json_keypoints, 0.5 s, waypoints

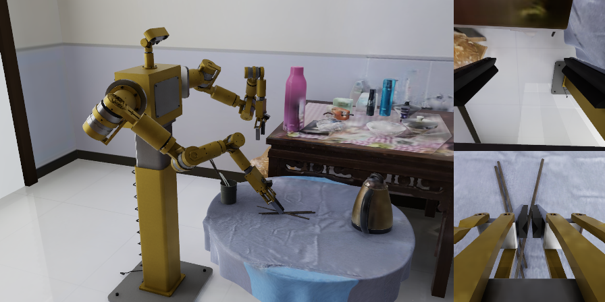R 600 -45 40, 63 7 -77, 11 -99 -1, 5. L 350 492 182, 1 0 -100, 1 -100 0, 91. Camera 945 -1673 920, -32 88 -34, 94 35 0
{"right": {"points": [523.7, -53.6, 132.8, 598.4, -32.2, 40.5, 601.1, -57.4, 40.4]}, "left": {"points": [349.4, 491.9, 302.4, 351.1, 436.3, 182.5, 349.7, 547.3, 182.3]}}

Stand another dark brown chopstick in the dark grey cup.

{"right": {"points": [452.7, -54.1, 289.0, 491.0, -11.0, 183.3, 490.1, -30.0, 177.1]}, "left": {"points": [349.3, 491.8, 302.3, 350.8, 436.2, 182.4, 349.6, 547.2, 182.3]}}
